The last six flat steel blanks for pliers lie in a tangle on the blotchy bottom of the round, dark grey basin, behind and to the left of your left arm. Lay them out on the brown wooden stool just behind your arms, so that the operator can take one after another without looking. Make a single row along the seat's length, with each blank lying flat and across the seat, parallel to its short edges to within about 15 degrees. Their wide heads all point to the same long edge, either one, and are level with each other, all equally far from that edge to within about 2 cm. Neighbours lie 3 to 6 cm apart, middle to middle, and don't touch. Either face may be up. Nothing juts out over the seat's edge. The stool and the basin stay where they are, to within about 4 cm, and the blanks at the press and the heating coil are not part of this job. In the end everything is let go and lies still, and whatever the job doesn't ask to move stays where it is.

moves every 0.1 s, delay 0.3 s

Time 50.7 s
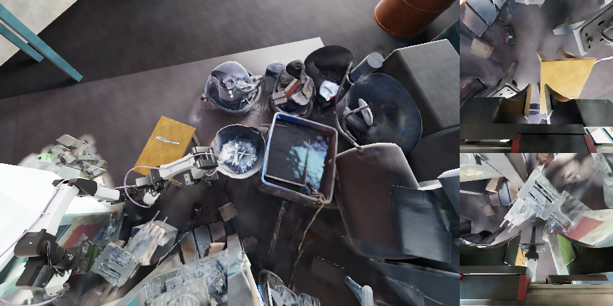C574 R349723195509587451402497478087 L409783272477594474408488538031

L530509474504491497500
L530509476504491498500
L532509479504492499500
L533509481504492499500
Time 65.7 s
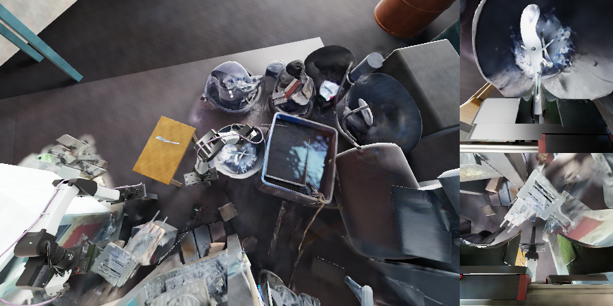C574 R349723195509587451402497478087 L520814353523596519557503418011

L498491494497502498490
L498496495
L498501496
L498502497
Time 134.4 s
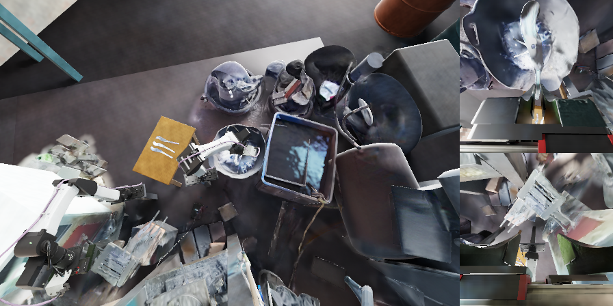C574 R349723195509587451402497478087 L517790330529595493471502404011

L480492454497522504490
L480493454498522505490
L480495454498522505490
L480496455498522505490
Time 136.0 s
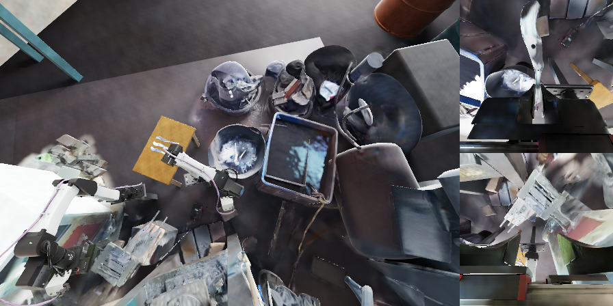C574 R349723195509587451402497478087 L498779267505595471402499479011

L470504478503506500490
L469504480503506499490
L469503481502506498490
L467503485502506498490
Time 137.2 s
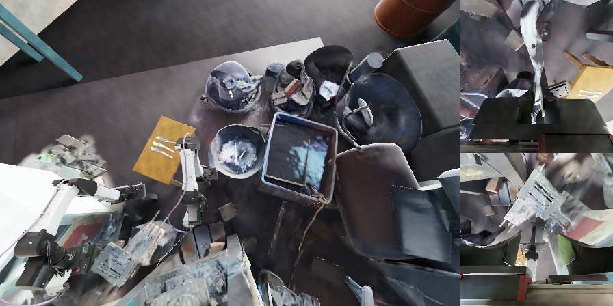C574 R349723195509587451402497478087 L459780249488597478405495529011

L465503505497505497490
L466503508497505498490
L466503510497505498490
L468503514497505498490
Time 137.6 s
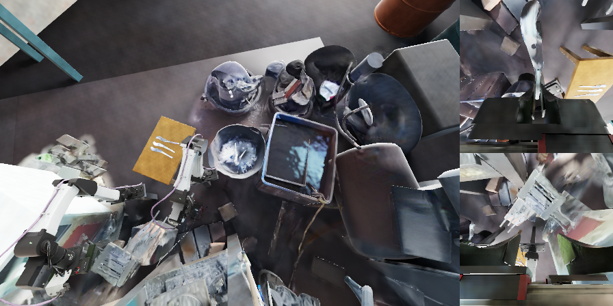C574 R349723195509587451402497478087 L444780251485597481411495545011

L469503516496506498490
L470503518496505499490
L472504520496505499490
L474504522496506499490
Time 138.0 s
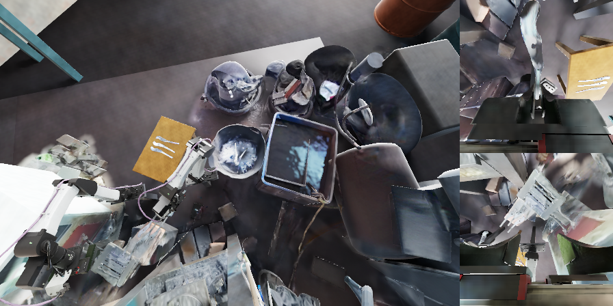C574 R349723195509587451402497478087 L430780260483597484421496561011

L476505521496505499490
L476506522496507499490
L476508523496510499490
L474510524496512500490
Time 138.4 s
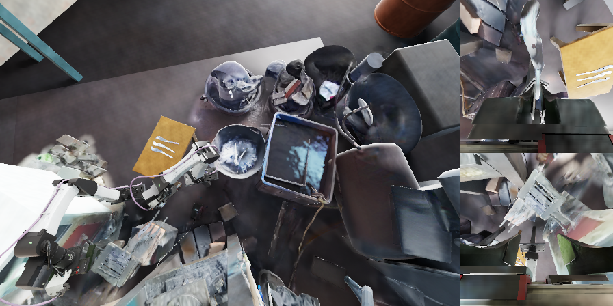C574 R349723195509587451402497478087 L420780270481597487432496573011

L472511525496513501490
L472513525496514501490
L471515526496515501490
L470516526496515502490
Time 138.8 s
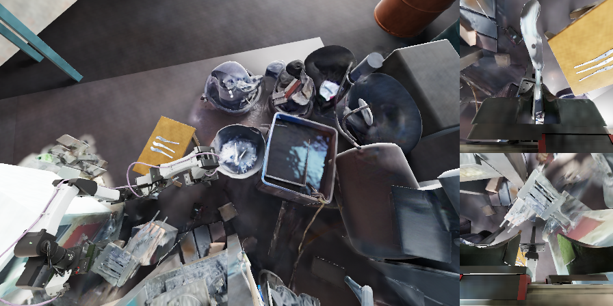C574 R349723195509587451402497478087 L414781281480598491446497584011

L469517526496515503490
L468518526496516504490
L466519526496516504490
L465520527497517505490
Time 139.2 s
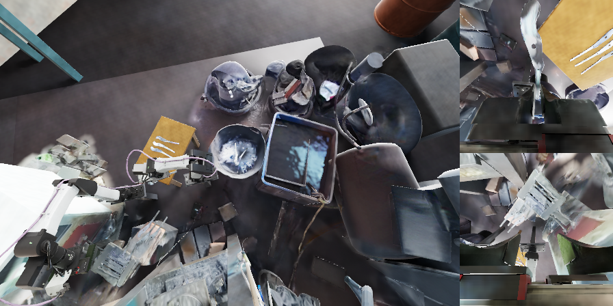C574 R349723195509587451402497478087 L407786294480598497470497595011

L464520528497519505490
L461519529498520507490
L460519531499521507490
L460521531499522507490
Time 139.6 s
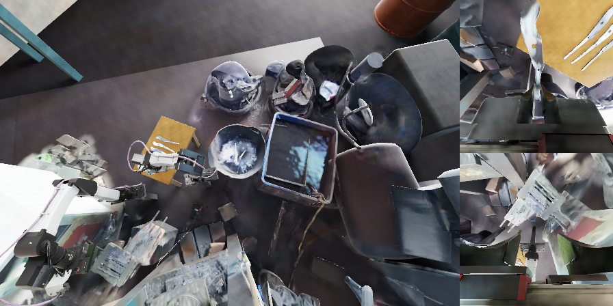C574 R349723195509587451402497478087 L402792304482598500488498599011

L461523532500522507490
L463526532500523506490
L464528532501523506490
L467533528502524506490
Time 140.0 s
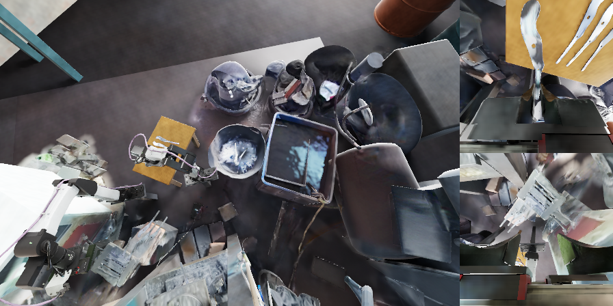C574 R349723195509587451402497478087 L395799313482598503511499599011

L470534524502523506490
L475526517502517506490
L479524513502512505490
L481522510502508506490
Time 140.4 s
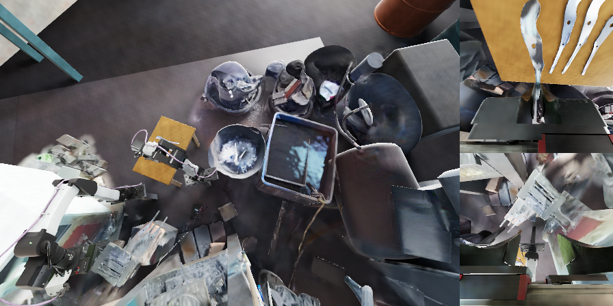C574 R349723195509587451402497478087 L389809323483598507534499594011

L484523508501506505490
L487523506501505504490
L491519504500503503490
L493518502
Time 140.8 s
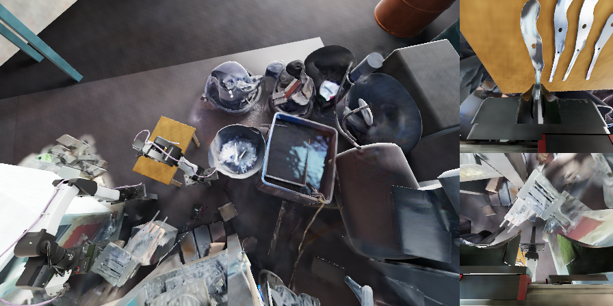C574 R349723195509587451402497478087 L385815326482598511545498589011

L496518501
L497519499
L499520498
L499521498
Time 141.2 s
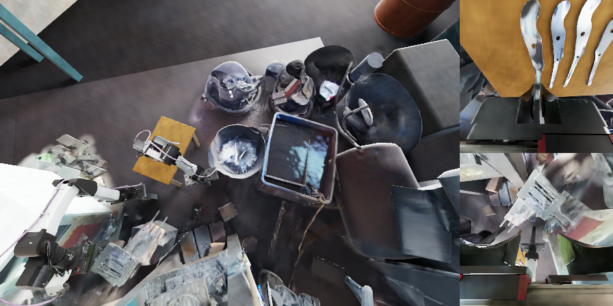C574 R349723195509587451402497478087 L383819328480597512548499588011

L499520498
L499516498
L499513498
L499511498
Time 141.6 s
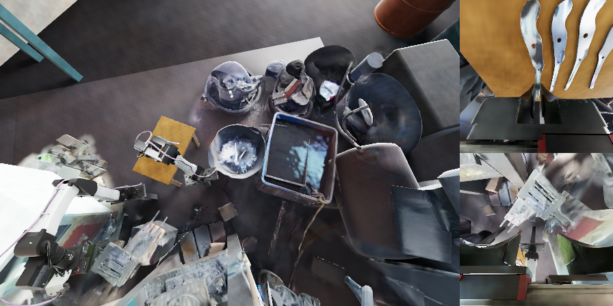C574 R349723195509587451402497478087 L383821328480597512548499588011

L500511498
L500511498
L501510498
L500506498
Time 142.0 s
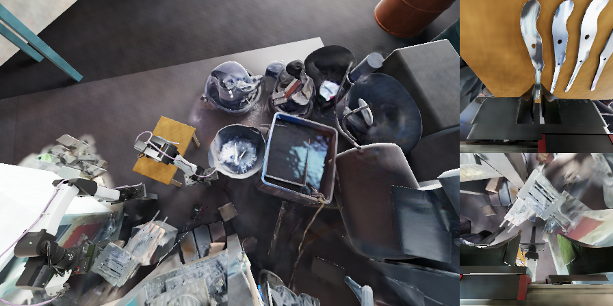C574 R349723195509587451402497478087 L382823328480597512548499588011

L498502499
L498500499
hold
hold
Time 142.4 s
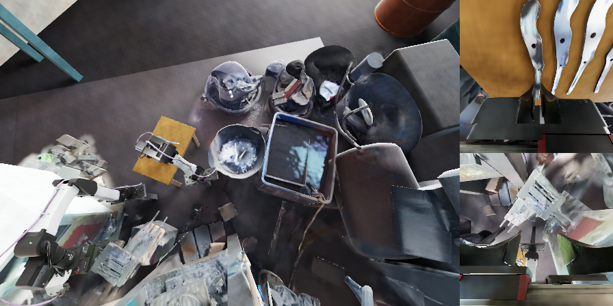C574 R349723195509587451402497478087 L383825328480597512548499588011

hold
L500502499
L501505499500500499490
L500505499500500499514
L500503499500500499512
L500501499500500499510
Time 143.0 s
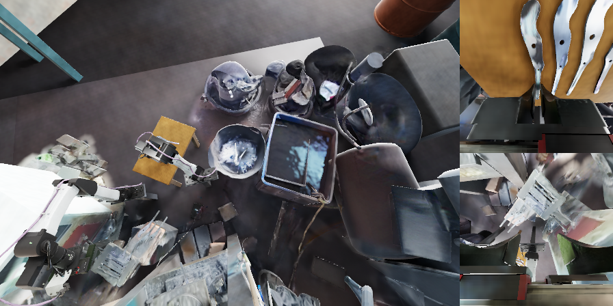C574 R349723195509587451402497478087 L383825328480597512548499588011

L501502503
L502502503
L502502503
L501495503
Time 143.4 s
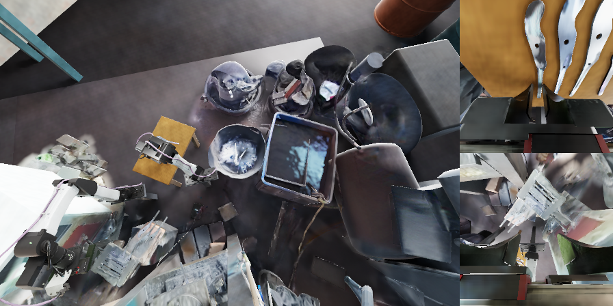C574 R349723195509587451402497478087 L382826327479597510548501587021

L502488503
L502469502502498498500
L501450501502497499500
L507434490502491500500
L513428479502486500500
L524442468501483497529
L530458460500482494529
L535472460499483493518
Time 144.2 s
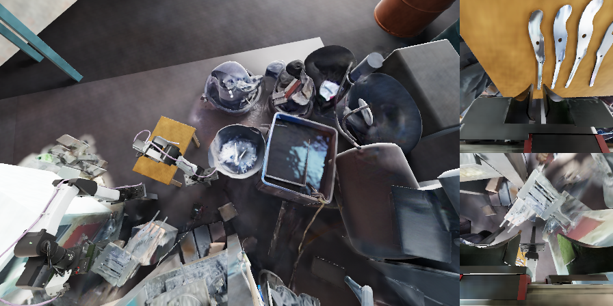C574 R349723195509587451402497478087 L382815326477597511547501588021

L539478460499484492500
L538478461499484493500
L535477462500484495500
L535479462500484495500
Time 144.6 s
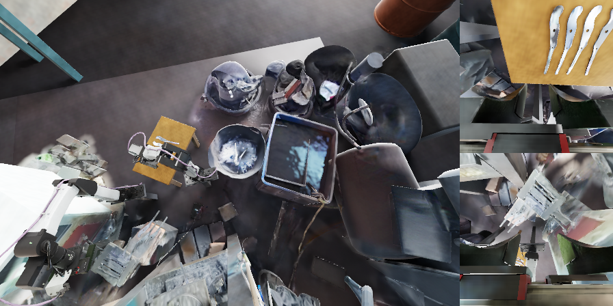C574 R349723195509587451402497478087 L386801316474596509533500594050

L536480462500485495500
L536482463500486494500
L537484463500487495500
L538485463501488495500
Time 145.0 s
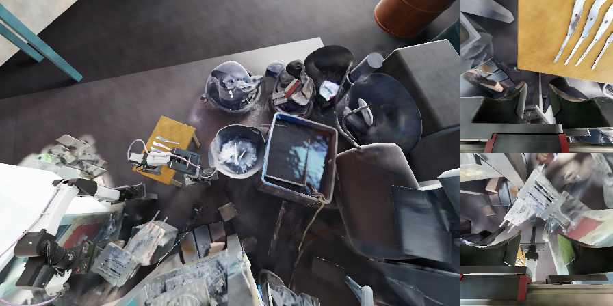C574 R349723195509587451402497478087 L393795303474597505518500598050

L538486465501489495500
L538487467502490495500
L538489469503491495500
L538491471503491495500
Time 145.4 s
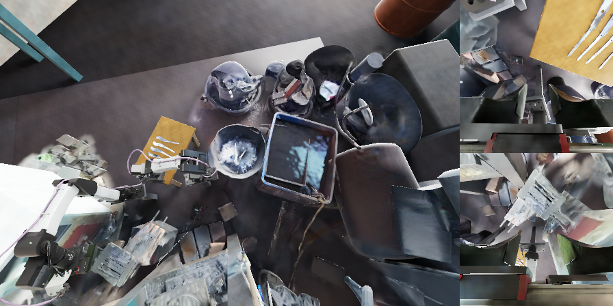C574 R349723195509587451402497478087 L400791289474597499501501600050

L539492473503491495500
L539493474504492496500
L538494476504492497500
L539495478504493497500
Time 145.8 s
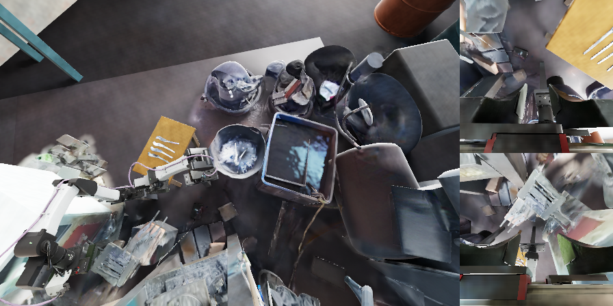C574 R349723195509587451402497478087 L408788275476597495486502599050

L538495480505493498500
L538496482505493498500
L539496484504493499500
L539496486504494500500
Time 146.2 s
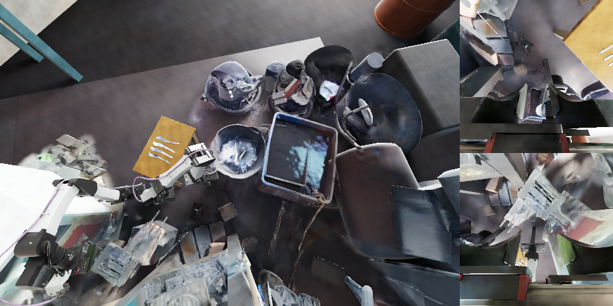C574 R349723195509587451402497478087 L418787262479597492472502596050

L538496488504494500500
L539495492504493501500
L540495495504493501500
L540495497504493501500
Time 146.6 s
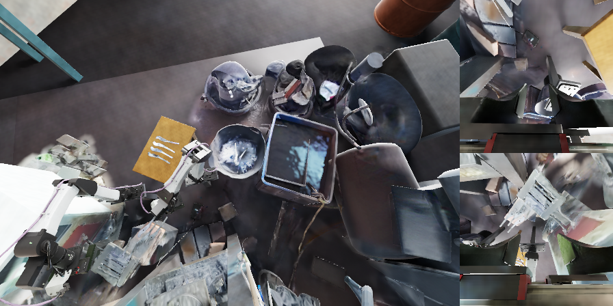C574 R349723195509587451402497478087 L431787252482598490459502591050

L540495501504494501500
L540495504504494502500
L538495506504493502500
L538495510504493502500
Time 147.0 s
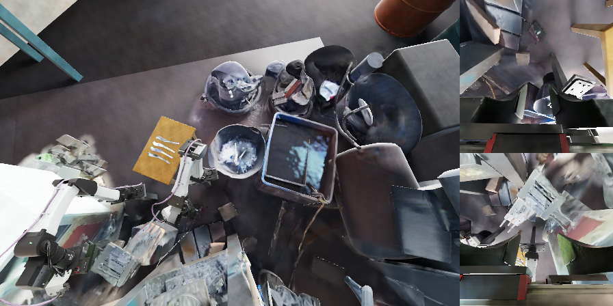C574 R349723195509587451402497478087 L445787247484598488447502585050

L537495513504493503500
L536495514504493503500
L534494518504493504500
L533493521503493504500
